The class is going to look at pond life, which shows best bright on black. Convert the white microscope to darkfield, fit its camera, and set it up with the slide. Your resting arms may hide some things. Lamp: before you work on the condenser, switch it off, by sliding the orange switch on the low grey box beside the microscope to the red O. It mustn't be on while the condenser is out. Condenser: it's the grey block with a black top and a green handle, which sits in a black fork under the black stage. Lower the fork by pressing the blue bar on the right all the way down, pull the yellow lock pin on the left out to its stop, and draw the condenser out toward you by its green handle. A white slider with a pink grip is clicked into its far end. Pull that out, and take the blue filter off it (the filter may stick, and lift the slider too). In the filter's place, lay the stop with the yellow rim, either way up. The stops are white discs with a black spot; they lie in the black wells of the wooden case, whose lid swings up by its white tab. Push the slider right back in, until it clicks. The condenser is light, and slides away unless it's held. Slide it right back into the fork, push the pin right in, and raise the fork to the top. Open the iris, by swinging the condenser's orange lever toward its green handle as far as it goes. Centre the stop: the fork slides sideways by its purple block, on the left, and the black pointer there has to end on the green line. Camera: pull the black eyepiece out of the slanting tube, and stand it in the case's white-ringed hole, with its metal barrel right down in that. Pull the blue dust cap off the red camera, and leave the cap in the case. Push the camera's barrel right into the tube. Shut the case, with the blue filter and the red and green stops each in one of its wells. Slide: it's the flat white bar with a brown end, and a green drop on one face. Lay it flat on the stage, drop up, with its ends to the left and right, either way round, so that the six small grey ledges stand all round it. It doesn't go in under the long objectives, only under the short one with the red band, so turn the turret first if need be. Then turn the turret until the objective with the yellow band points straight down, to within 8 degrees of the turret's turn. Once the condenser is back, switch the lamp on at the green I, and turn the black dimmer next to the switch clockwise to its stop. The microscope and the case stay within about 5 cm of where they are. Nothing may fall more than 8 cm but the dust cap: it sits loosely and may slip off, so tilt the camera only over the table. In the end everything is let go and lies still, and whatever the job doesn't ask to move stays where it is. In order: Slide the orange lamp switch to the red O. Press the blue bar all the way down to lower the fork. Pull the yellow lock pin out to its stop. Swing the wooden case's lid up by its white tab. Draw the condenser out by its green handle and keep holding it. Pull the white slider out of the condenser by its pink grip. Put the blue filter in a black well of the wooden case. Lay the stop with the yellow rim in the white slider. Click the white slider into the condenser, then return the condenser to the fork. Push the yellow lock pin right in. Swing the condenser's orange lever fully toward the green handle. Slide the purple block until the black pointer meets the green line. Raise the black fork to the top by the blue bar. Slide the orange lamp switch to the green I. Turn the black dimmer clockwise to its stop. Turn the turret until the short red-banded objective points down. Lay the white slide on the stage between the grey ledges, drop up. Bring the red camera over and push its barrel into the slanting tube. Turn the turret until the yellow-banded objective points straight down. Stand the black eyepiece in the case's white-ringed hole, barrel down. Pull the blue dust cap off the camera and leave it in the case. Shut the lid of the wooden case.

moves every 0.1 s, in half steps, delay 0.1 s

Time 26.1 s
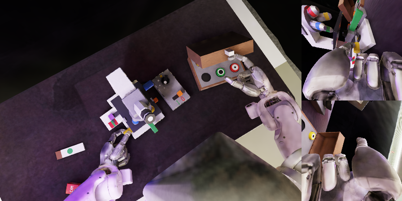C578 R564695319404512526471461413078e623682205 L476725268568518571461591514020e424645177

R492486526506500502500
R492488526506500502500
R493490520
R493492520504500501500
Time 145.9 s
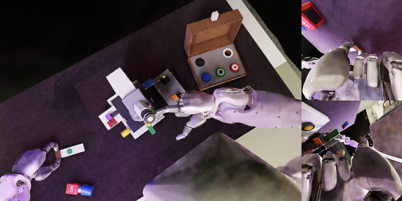C578 R513699272432550446569520430088e636664270 L407734247533594511467500595027e422632177

R516496519 L499492502
R507502522 L499492502
R499508526 L498490499
R495508528 L498490499
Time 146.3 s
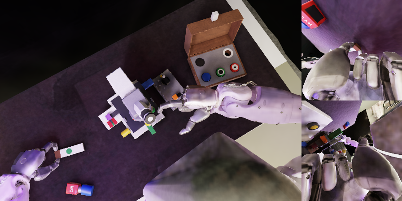C578 R515699278432550447569520430088e636662271 L407732247533594511467500595027e422631176

R496508529 L500490500
R498506528 L500490500
R498506528 L497490500
R497506522 L497492500
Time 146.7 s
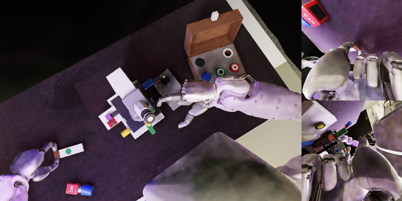C578 R515700283432550447569520430088e635665271 L407730247533594511467500595027e422630175

R488506511 L500496500e501504488
R476508503 Le501506488
R472510502
R473510503
